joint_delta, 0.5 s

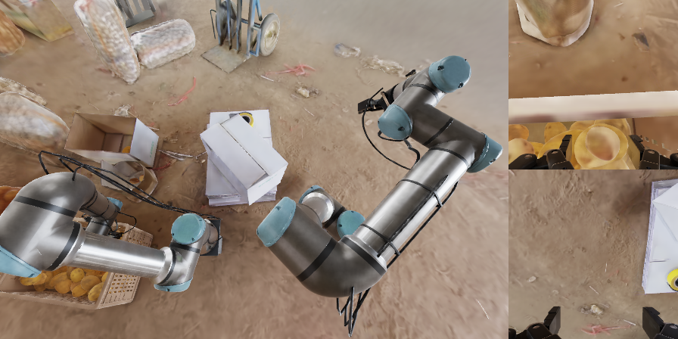R joints 44 -126 111 -95 -70 -42, 375 -374 717, 47 0 -88, 1 100 1, 87. L joints 167 -57 126 -161 -103 -94, 36 786 203, 22 -3 -97, -16 -99 -1, 64. Camera -157 46 1299, 45 1 -89, 0 -100 -2

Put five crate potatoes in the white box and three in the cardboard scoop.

R500500500500500500501 L498513500491499498460
